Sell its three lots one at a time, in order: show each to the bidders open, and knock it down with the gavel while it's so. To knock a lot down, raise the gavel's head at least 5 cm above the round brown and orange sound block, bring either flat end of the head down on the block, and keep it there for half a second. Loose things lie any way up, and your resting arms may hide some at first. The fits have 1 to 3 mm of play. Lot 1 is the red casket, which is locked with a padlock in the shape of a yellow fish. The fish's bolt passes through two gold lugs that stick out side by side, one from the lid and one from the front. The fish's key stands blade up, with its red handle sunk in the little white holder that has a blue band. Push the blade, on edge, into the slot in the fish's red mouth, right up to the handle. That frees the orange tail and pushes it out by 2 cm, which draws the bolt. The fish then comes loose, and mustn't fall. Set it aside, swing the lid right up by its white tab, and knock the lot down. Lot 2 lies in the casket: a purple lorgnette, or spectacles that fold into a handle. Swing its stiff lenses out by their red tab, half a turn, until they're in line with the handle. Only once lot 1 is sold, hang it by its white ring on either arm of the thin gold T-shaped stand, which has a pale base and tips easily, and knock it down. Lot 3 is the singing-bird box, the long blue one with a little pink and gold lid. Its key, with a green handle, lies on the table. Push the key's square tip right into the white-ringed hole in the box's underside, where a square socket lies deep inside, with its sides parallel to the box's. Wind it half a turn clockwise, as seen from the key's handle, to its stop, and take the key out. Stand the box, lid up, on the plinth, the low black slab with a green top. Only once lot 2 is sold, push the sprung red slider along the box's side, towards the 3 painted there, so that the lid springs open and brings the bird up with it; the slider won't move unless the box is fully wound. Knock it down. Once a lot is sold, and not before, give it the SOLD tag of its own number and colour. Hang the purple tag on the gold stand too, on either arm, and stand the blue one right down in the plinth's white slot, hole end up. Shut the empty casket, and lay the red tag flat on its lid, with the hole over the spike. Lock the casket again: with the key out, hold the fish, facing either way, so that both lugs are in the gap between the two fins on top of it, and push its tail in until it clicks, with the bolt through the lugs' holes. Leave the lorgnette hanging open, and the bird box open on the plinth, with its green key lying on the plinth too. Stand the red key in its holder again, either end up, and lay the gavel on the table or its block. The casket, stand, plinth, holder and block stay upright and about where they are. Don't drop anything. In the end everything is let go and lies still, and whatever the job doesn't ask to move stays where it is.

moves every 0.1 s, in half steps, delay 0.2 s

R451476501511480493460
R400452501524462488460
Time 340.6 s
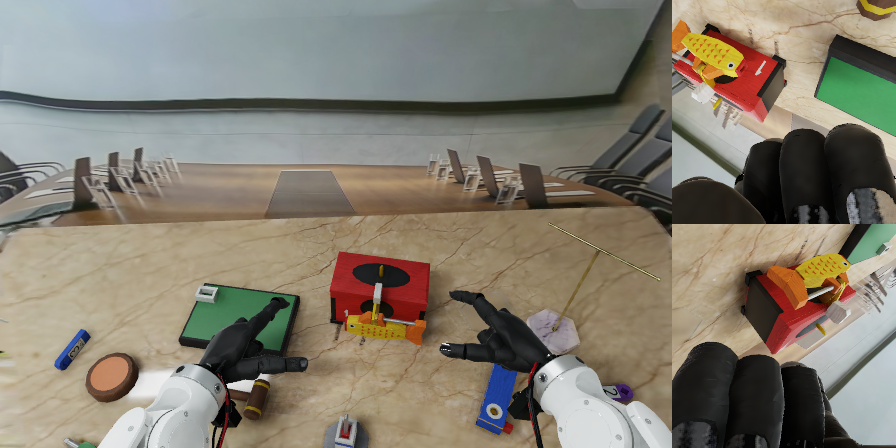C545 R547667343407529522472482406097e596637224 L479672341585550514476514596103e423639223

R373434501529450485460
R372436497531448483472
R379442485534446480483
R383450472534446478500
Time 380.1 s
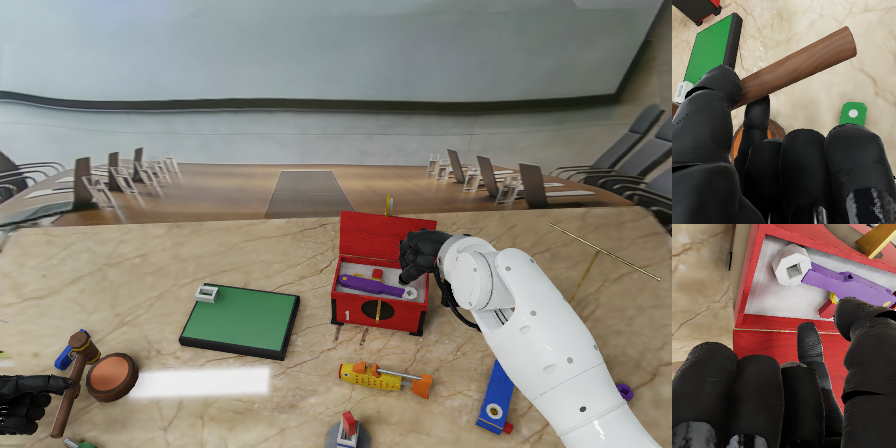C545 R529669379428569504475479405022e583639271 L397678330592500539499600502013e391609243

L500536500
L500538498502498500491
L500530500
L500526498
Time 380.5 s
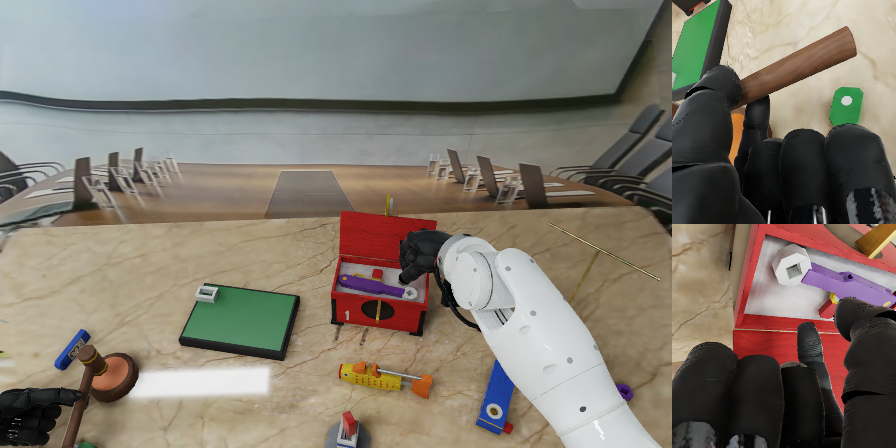C545 R529669379428569504475479405022e583639271 L397686330591498540500600504013e394614247

L500514500
L502512500
L500512498
L501516498
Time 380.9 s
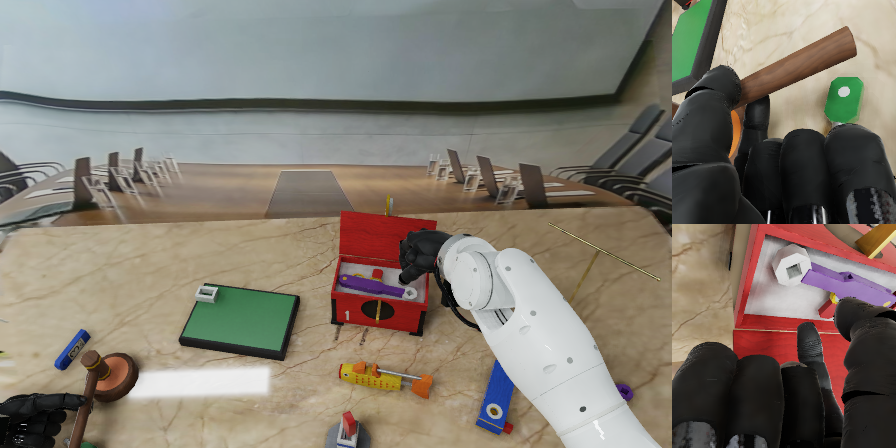C545 R529669379428569504475479405022e583639271 L396689330591498541500600504013e395616248

L501516498
L502516500
L500510498
hold
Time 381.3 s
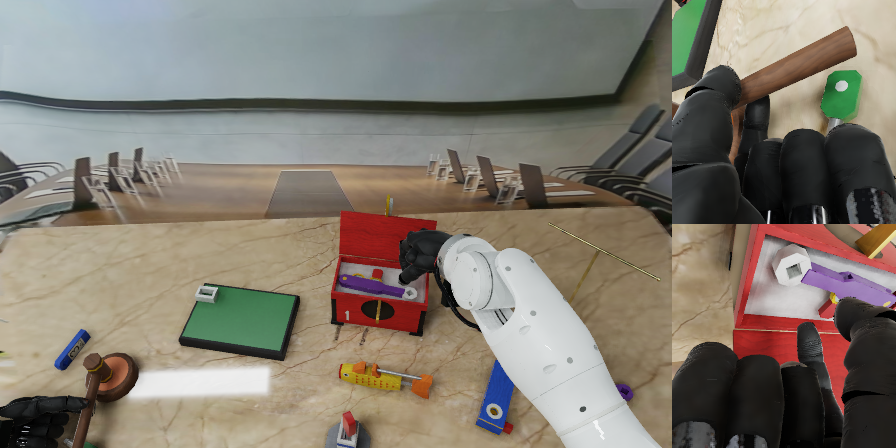C545 R529669379428569504475479405022e583639271 L396692330591498541500600504013e397617250

hold
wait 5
L500504500
L500510500
L502508501
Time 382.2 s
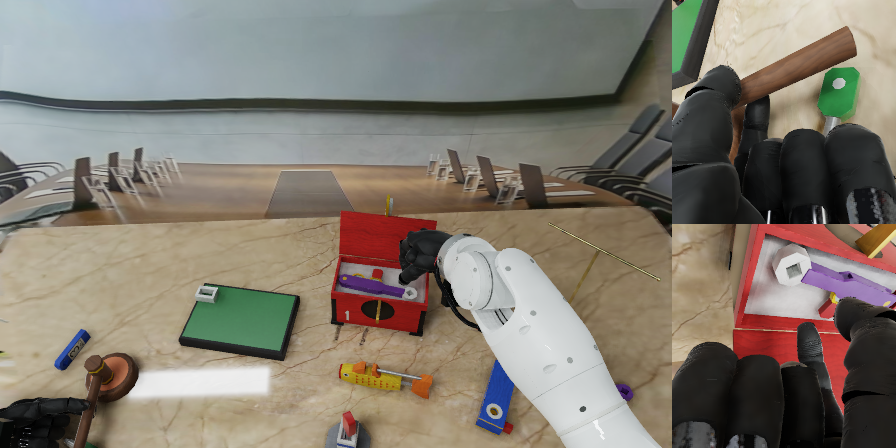C545 R529669379428569504475479405022e583639271 L396692330591498541500600504013e397617251

L502506500
hold
hold
hold
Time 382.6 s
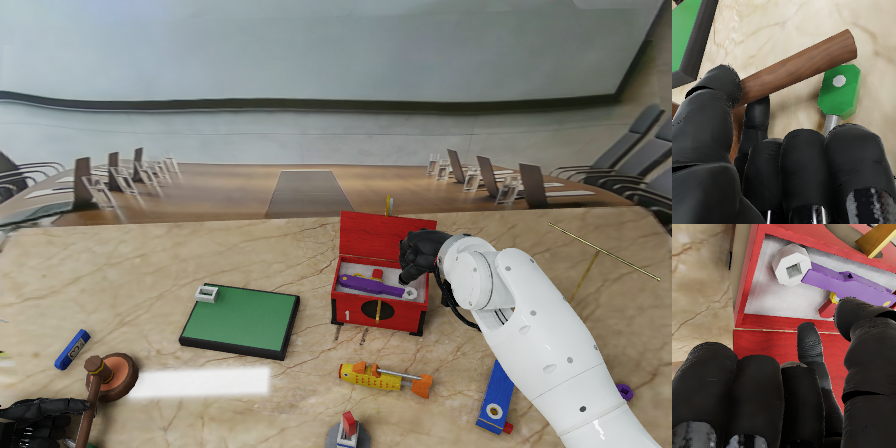C545 R529669380428569505474480406022e582639271 L396693330591498540500600504012e397618251

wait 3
R494522499498504500500
R490542500
R487550497 L508472498499502502492
R490550494498502499500 L516442498497504507492
R491540496 L556438501513516522492
R493536496 L595456502527528537492
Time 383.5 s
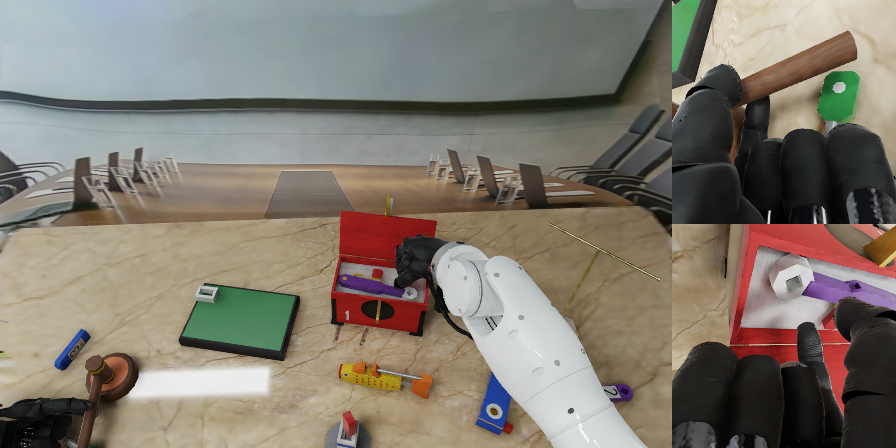C545 R528676380428569506473480406022e580639271 L398689330591501540498600502012e395616247

R497522495 L603478494530538540492
R499512494 L581486493532538542492
R499506494 L555496497533534544492
R499506494 L547502497532534542492
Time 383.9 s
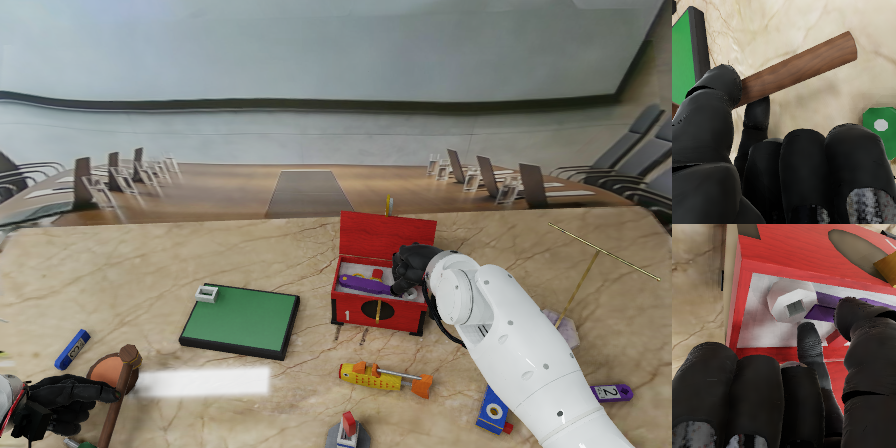C545 R527679380428569506472479406022e578640271 L414685331595523523471592525012e391610235

R499506494 L538506497532536540492
R499506494 L536508496530536540492
R499504496 L534510496530534542492
R499504496 L536510498532534540492
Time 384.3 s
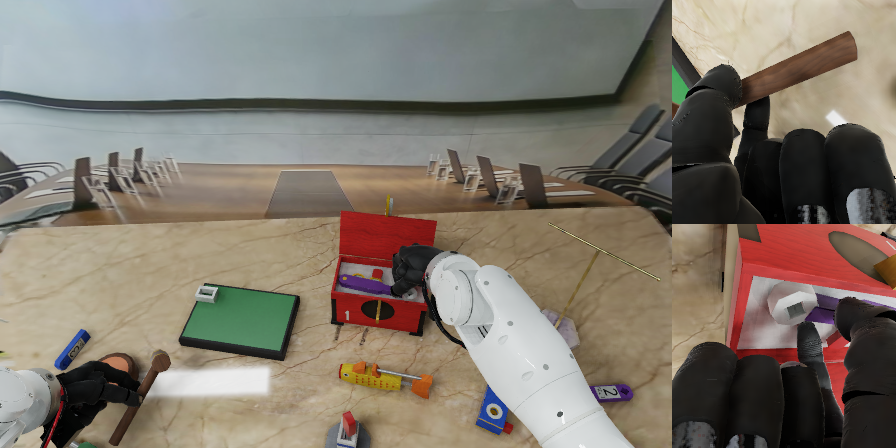C545 R527680380428569506472479406022e578640271 L421687331585552508453567557012e389606232

R500504498 L536510496530534540492
R500504498 L536512496530534540492
R500504498 L536512498530534540492
L536514496530532540492
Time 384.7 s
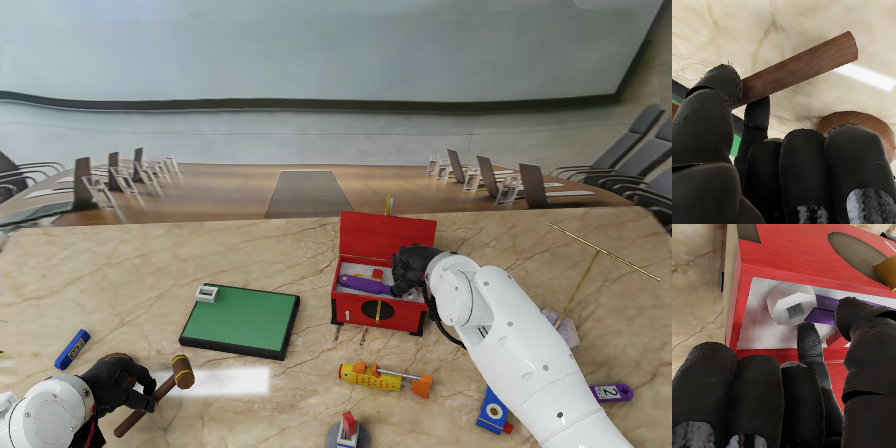C545 R527680380428569506472479406022e578640271 L426690331565576505453535581012e389606231

L536514498530532540492
L536518498530532540492
L527538500520522526492
L516558498509510510492
